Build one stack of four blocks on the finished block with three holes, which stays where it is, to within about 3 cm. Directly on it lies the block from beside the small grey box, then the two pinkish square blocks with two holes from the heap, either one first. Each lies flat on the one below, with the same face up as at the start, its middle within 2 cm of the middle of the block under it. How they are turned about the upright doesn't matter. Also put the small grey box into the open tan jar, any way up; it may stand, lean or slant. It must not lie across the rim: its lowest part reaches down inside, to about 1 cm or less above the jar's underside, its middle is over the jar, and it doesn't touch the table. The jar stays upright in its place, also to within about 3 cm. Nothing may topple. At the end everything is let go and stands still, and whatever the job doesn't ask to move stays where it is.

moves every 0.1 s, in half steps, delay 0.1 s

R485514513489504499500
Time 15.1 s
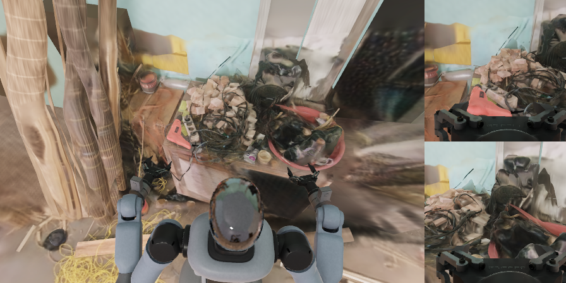C557 R606766392483528594598497519103e607776237 L439768401530527591595498469103e421778247

R470528527480508499500
R440534544470508500500e665406563
R428550552459510499500e726350622
R418578558445514493500e723334711
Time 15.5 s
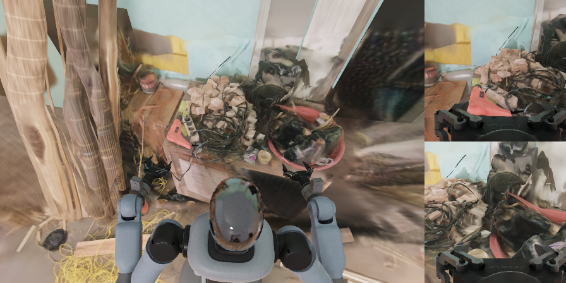C557 R601771398488541591599501512103e621771247 L439768401530527591595498469103e421778247

R410592565437516493500e657388781
R422600563430520488500e587430813
R435596562429522484500e531440817
R452580557436520480500e492460777
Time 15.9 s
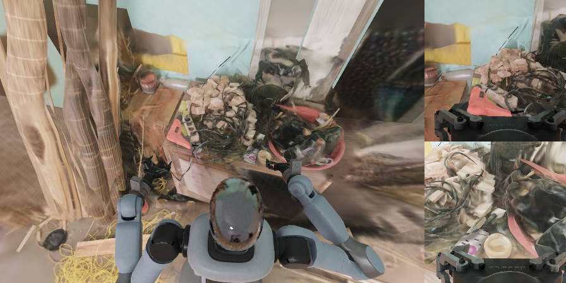C557 R584783409491564576600509504103e643757281 L439768401530527591595498469103e421778247

R459564553444516480500e467470740
R477532540465508483500e471474659
R494500527489502491500e485482567
R504498507
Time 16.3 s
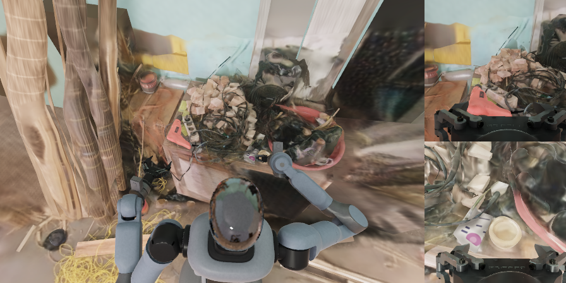C557 R577793416502583556600501495103e641754315 L439768401530527591595498469103e421778247

hold
hold
hold
R492506521499506499460
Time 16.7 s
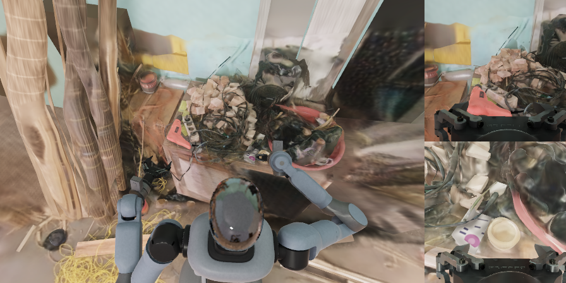C557 R577793417503583555600500495103e640754317 L439768401530527591595498469103e421778247

R485510543499510499460
R472514571499516501468e455502578
R473518592496522501487e444492596
R469518606496524501500
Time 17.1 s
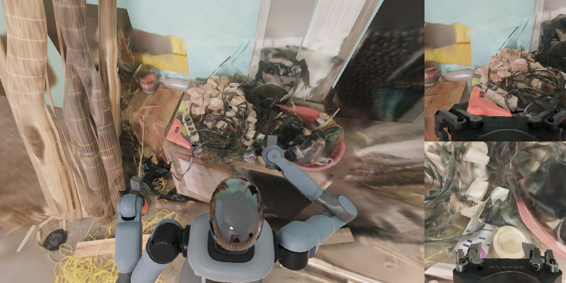C557 R573795427507584554599500486065e632755328 L439768401530527591595498469103e421778247

R469520609496526501500
R468524607496526501500e416478595
R472522609496528498500e411468592
R476522605496526498500
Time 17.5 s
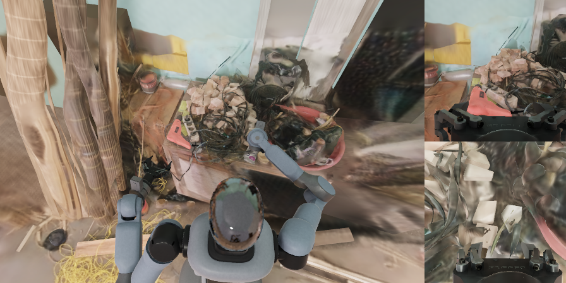C557 R565799446514585550596501471064e618754346 L439768401530527591595498469103e421778247

R474522599496524501500
R485520576496520501500
R493514558497516500500e444452543
R503508530499510499500e477462526
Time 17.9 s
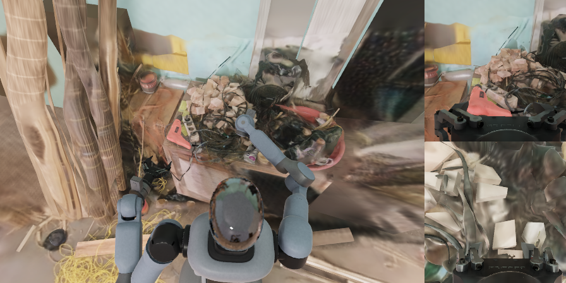C557 R558803466521587545590501456064e597749361 L439768401530527591595498469103e421778247

R511498512
R506502500
hold
hold
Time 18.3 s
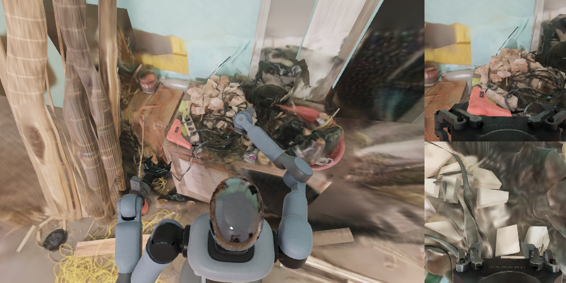C557 R559803469523587544588500453064e595745363 L439768401530527591595498469103e421778247

R507516505
R514530509
R519544509
R519548509e507488502
R517548506e507486505
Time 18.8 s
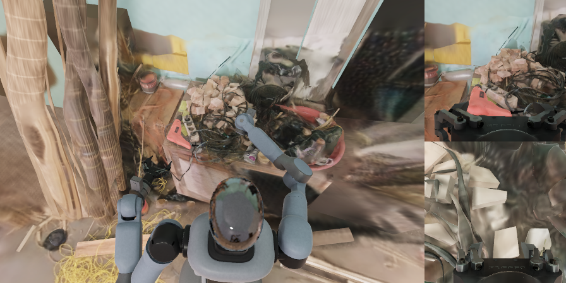C557 R561810471523587544588500453064e595746363 L439768401530527591595498469103e421778247

R522536507
R514526506
R508522503
R503512500
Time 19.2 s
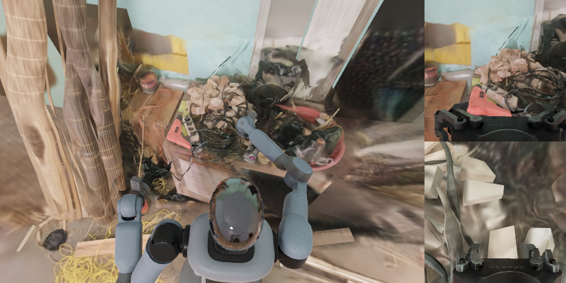C557 R564816472524587544588500453064e596744363 L439768401530527591595498469103e421778247

R499506499e501492501
R497502500e501492504
hold
hold
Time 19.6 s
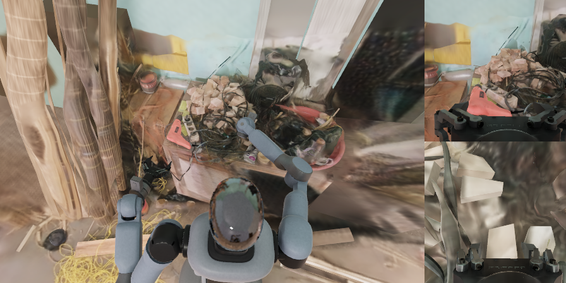C557 R564818472524587544588499453064e596744363 L439768401530527591595498469103e421778247

hold
hold
R499498501500500500465
R500500500500500500465
R500500500500500500474
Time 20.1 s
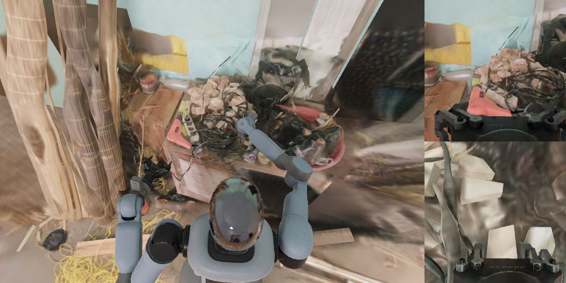C557 R564817472524587544588499453050e596744363 L439768401530527591595498469103e421778247

R499500499500500500484
R499500499500500500484
R499500499500500500484
R500490500
R500478500
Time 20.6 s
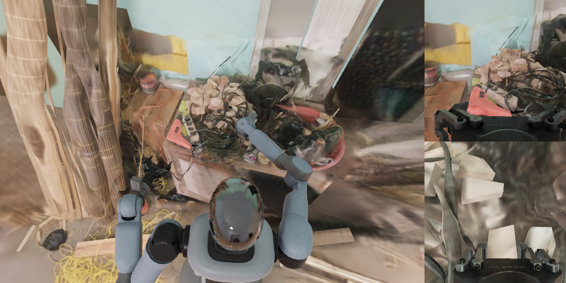C557 R564817472524587544588499453046e596744363 L439768401530527591595498469103e421778247

R505458490
R510448478
R511454474e543472491
R507464472e541470492
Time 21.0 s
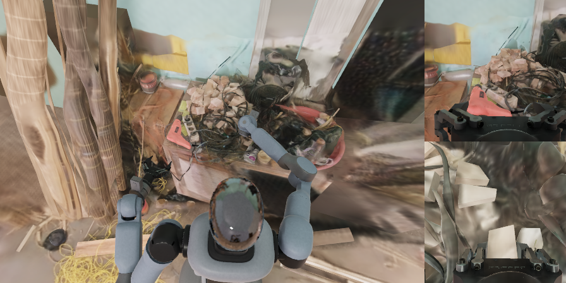C557 R566810469524587543588499453046e600742362 L439768401530527591595498469103e421778247

R505478485
R499492496
hold
hold
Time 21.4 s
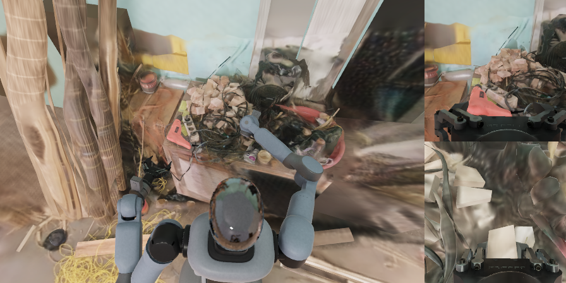C557 R567807466524587544588500453046e605738361 L439768401530527591595498469103e421778247

hold
R485498481
R469496463
R460518458
R465536461
R483542475e503496500
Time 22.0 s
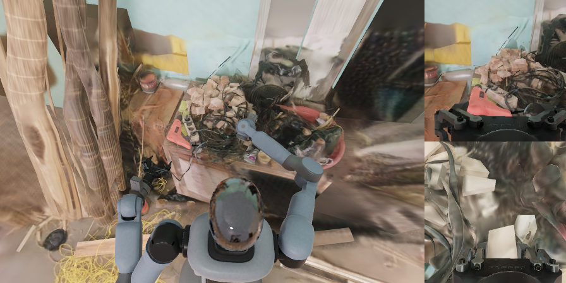C557 R561808460524587544588500453046e605739361 L439768401530527591595498469103e421778247

R493536490e503486503
R507512502
R507502502
R504500502
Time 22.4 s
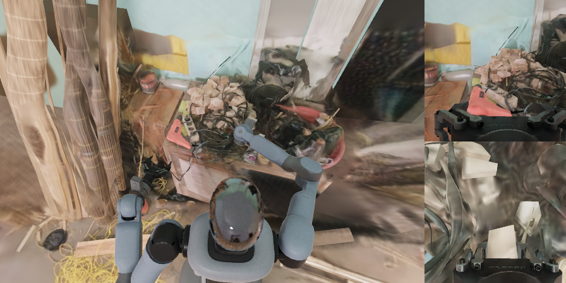C557 R559813458524587544588499453046e605739361 L439768401530527591595498469103e421778247

hold
hold
R501500501500500500522
R500498500500500500522
R500498500500500500518
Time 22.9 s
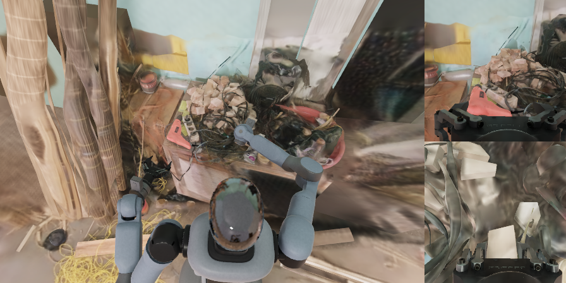C557 R560813458524587544588500453054e606739361 L439768401530527591595498469103e421778247

R500500500500500500506e501488504
Re501488504
hold
hold
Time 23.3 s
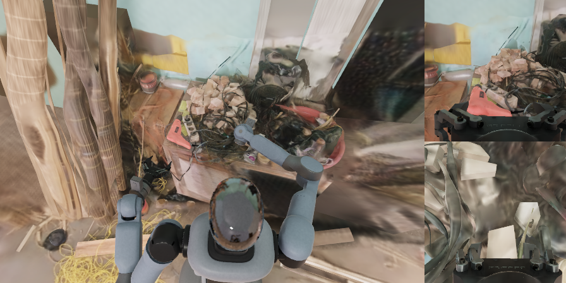C557 R560813458524587544588499453066e606738361 L439768401530527591595498469103e421778247

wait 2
R499478496
R496454493
R508442500490518509500
R524446505479536519500
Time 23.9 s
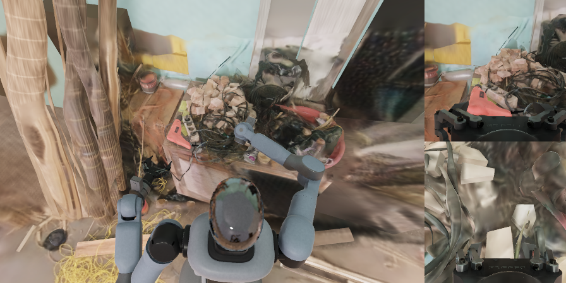C557 R560808456524588541587499451066e606735362 L439768401530527591595498469103e421778247

R543466521476548521500e465456527
R548490524476550521500e453464526
R549498521481540515500
R538502515485532513500
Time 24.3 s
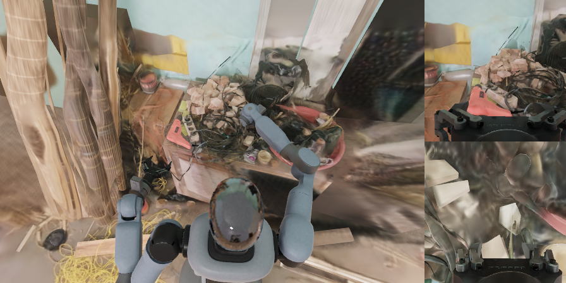C557 R566803458519596519568501427066e599729366 L439768401530527591595498469103e421778247

R518500508493518507500
R508498503499506501500
hold
hold
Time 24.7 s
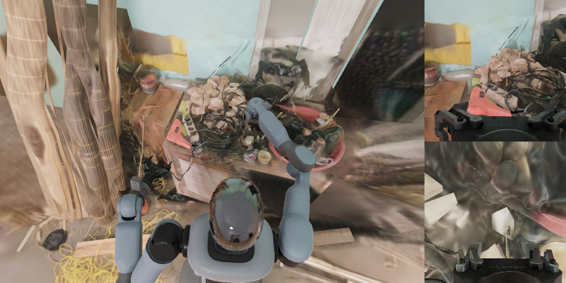C557 R570803460516598512560500420066e594728368 L439768401530527591595498469103e421778247

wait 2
R497518506
R495538510500504500500
R500554503
R506558497
R511552501
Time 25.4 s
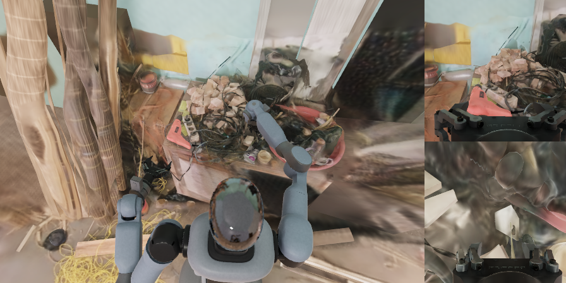C557 R569810461516598512559500419066e591730368 L439768401530527591595498469103e421778247

R511548506
R523530520e467518505
R534516529e454506509
R528508525
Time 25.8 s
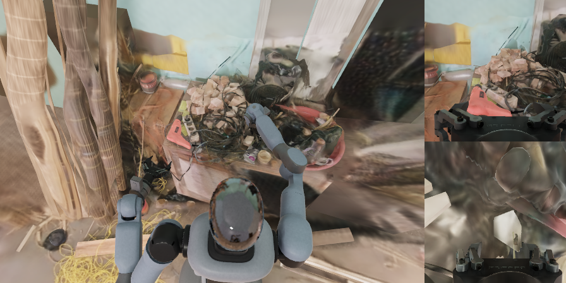C557 R573818464517598512560500420066e588734369 L439768401530527591595498469103e421778247

R526504520
R517500509
R507500502
hold
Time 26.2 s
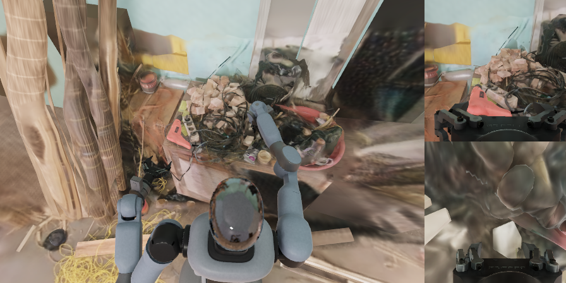C557 R576818467516598512559500419066e582733370 L439768401530527591595498469103e421778247

hold
hold
hold
R501500501500500500463
R500500500500500500463
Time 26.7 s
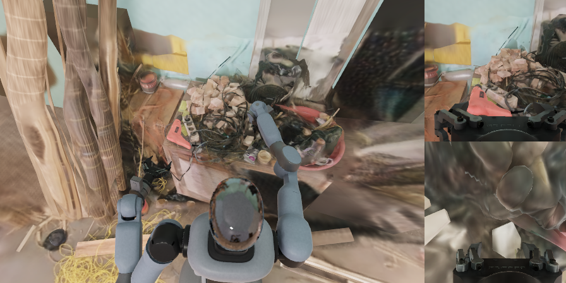C557 R577818467516598512559500419061e582733370 L439768401530527591595498469103e421778247

R500500500500500500472
R500502500500500500484
R500502500500500500484
R500502500500500500484
